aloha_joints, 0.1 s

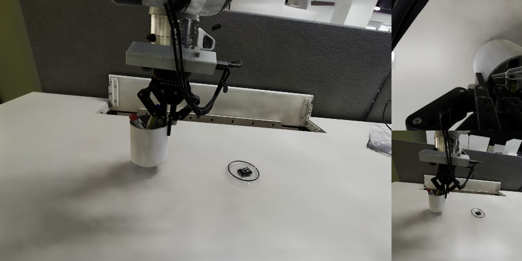R joints 33 30 -5 -125 10 154 22, 489 251 111, -2 2 -100, 3 100 2, 6. Camera 100 223 311, 89 -8 -45, -4 -99 11
[0.580, 0.528, -0.094, -2.180, 0.169, 2.684, 0.383, 0.07]

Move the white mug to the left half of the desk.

[0.597, 0.588, -0.115, -2.147, 0.141, 2.714, 0.380, 0.00]
